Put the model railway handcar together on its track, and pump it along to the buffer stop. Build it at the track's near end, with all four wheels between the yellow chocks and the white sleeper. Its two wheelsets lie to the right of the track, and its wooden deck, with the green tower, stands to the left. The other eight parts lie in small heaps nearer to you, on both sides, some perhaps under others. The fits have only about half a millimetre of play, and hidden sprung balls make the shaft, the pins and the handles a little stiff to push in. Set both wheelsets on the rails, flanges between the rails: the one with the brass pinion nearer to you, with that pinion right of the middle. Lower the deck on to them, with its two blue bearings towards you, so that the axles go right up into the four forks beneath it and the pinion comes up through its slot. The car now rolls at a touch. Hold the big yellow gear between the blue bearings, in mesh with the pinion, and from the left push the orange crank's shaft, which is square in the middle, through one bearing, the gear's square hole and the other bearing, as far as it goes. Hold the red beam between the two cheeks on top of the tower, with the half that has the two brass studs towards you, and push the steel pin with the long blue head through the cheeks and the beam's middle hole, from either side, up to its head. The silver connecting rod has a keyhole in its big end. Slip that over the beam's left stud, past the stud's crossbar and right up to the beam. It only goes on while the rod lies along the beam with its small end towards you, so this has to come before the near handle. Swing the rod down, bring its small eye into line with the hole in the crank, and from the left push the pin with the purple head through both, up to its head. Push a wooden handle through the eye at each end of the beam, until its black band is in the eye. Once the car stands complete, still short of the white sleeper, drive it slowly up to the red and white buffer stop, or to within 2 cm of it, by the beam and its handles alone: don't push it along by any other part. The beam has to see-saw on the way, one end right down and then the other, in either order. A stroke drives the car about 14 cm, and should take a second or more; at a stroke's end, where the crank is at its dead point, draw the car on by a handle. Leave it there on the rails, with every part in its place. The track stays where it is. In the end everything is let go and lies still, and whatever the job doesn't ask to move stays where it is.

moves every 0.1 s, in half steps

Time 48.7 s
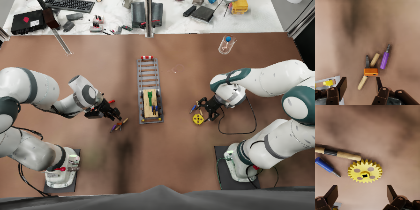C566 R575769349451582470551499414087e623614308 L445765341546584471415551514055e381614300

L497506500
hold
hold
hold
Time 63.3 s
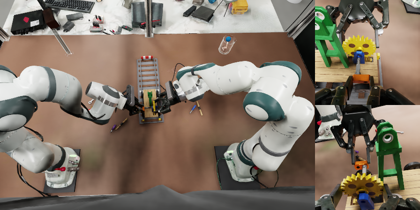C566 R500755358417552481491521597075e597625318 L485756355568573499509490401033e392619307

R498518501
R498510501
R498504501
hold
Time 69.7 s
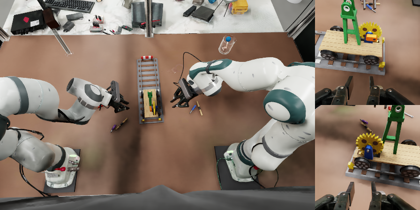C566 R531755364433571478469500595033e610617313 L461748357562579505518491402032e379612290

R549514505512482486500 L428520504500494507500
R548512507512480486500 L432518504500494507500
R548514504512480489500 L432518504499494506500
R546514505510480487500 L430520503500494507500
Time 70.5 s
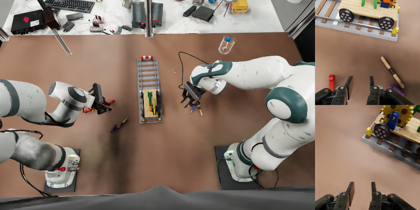C566 R550762366455585474442494581033e613617313 L432757358553584510528493404032e374612286

R549514505509478488500 L430520503502494506500
R548516507508478487500 L431520505502492506500
R548516507508478487500 L432520506500492507500
R546516508508478487500 L434518505500494507500
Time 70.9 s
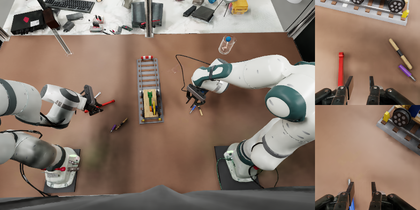C566 R560765368466590473429495570033e613617314 L418761359548587513534495406032e372612286

R548516507506478488500 L431518505502494506500
R548516507503478488500 L428520504502494506500
R546514508503480488500 L435518504501494504500
R528508507502486493500 L461512505
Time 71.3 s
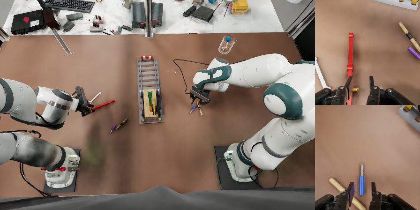C566 R569769369478593472419499559033e612618315 L404764359545588516538497408032e371612287

R508502501 L466510505501496504500
L468510504
L465510504501496504500
L472510503
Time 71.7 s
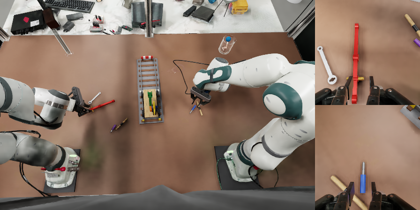C566 R569769369478593472418499558033e612618315 L398766360542589517541499409032e370612288

L480508503
L482506503500498503500
L484506502
L484506502
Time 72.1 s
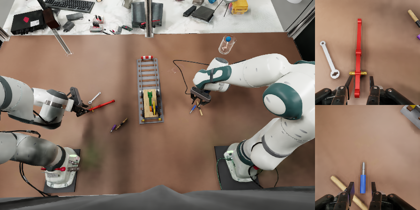C566 R569769369478593472418499558033e612618315 L395767360541589518542499409032e370612289

L482506503
L484506505501498502500
L492504503
L497502502
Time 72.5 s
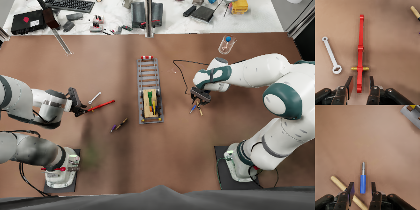C566 R569769369478593472418499558033e612618315 L393768360541589519543499409032e370612291

hold
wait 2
R499512498499502498500 L500516507
R499524498 L503530510500502503500
R499528498 L502534513
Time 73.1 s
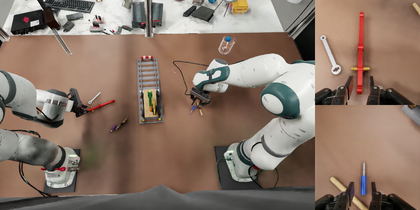C566 R569772368479593471419500559033e611618316 L393772361540590518542499409032e371613296

R498524501 L503526510
R497516500 L502516506
R500516500 L501518502
R498514501 L502514506
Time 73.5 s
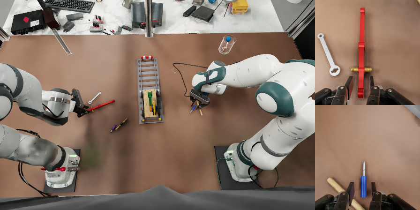C566 R569775368479593471419500559033e608620319 L393775362540590518542500409032e373614303

R498512501 L501512504
R498512501 L501512502
R498516501 L501514502
R498514501 L502514503
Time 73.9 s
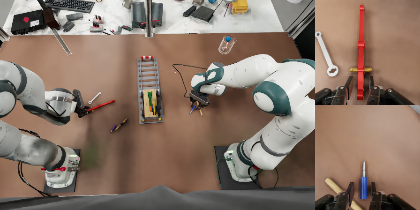C566 R569777368479593471419500559033e607621320 L394778362540590518542500409032e374615307

R497510502 L501508504
R498504501500502500466 L500504503500500500468
R498502501500502500466e508500507 L500502500500500500468
R498502501500500500469e508500507 L500502500500500500472
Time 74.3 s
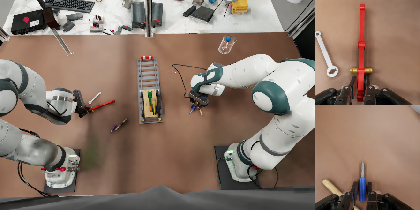C566 R569778368478593472419499559016e606621321 L394778362540590518542500409015e374616308

R503500500499500498479 L498502501500500500481
R503498500499500498488 L498502501500500500490
R497498500500500500488 L498500501500500500490
R498500501500500500488 L500500500500500500490
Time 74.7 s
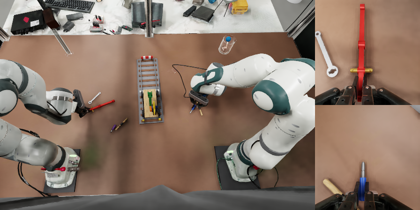C566 R569778368479593472419500559011e607621321 L394778362540590518542500409010e374616308

L500500500
L500500500
hold
hold
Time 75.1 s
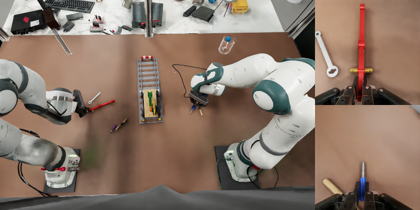C566 R569778368479593471419500559011e607621321 L394778362540590518542500409010e374616308

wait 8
R496464501500502500490 L506466501498498501490
R491428502497506500490 L512432499497496502490
R478408501494514499490 L531416491490492507490
R472420499492520499490 L545432481486488511490
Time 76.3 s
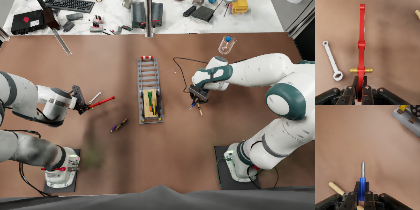C566 R566766369477593471423501564011e614617315 L396768363538591517545498410010e372612293

R458448501488524497490 L556456485479484516490
R450454503485526496490 L565456493481478517490e510498430
R462464506489520498490 L553464487484480515490e511500439
R465466504492518499490 L558464484483478518490e518502438
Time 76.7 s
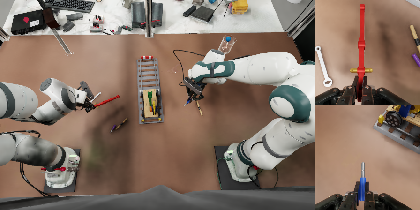C566 R557756370474591467436509576011e615616313 L408761360528596509556492417010e373612281

R460462500489524498490 L562464486483478521490
R458460501489520498490 L553468490488482517490
R460460503489518498490 L552468493489480516490
R462464503488522497490 L554468492491478514490
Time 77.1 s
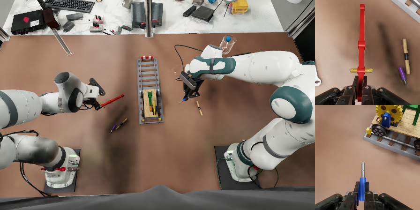C566 R549749371470589465449517585011e615616312 L419755358517599503568491427010e377612274

R458464504488522497490 L554470492491482514490
R458464504488520497490 L555468493495482514490
R460466503488520497490 L551470491495478514490
R458462504486520498490 L558466491498478514490
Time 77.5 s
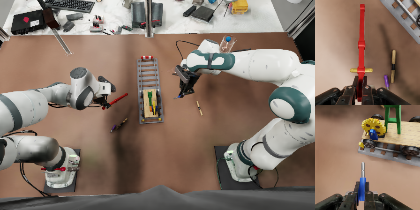C566 R541741372467586462464526590011e614616312 L432749356508600500578494438010e381613272

R460462503486520498490 L558464491500478513490
R460464503486520495490 L556466495504478512490
R458464504486520495490 L558468491504478512490
R471476502492510499490 L535480493503486508490
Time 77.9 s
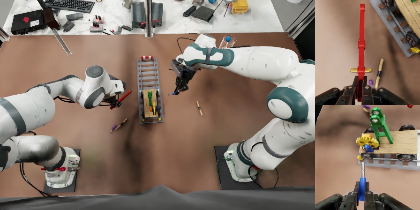C566 R533734373464584459477535591011e613617313 L444742354501600501587500450010e384614270

R474480502493510500490 L535480496505486506490
R468478501490516497490 L543476497508480504490
R457468503488518497490 L568466491510478507490
R454478502490512497490 L566464488512478506490
